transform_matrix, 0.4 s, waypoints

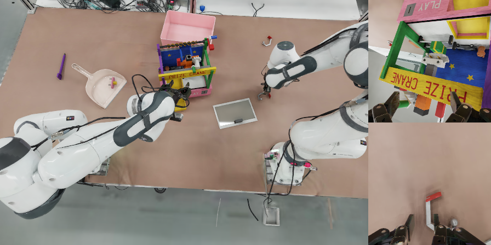R 385 -453 32, -10 -11 -99, -98 18 8, 30. L 274 49 264, 88 -33 -34, 24 93 -27, 75. Camera -207 10 1090, 32 1 -95, 5 -100 1
right matrix: -0.171 -0.980 -0.104 0.385 -0.977 0.182 -0.113 -0.453 0.130 0.082 -0.988 0.032; gripper: 0.030
left matrix: -0.401 0.245 0.883 0.274 -0.152 0.933 -0.327 0.049 -0.904 -0.265 -0.337 0.264; gripper: 0.075

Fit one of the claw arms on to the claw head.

right matrix: -0.174 -0.980 -0.099 0.378 -0.976 0.185 -0.111 -0.456 0.127 0.077 -0.989 0.021
left matrix: -0.395 0.246 0.885 0.274 -0.151 0.933 -0.327 0.049 -0.906 -0.263 -0.331 0.264; gripper: 0.077
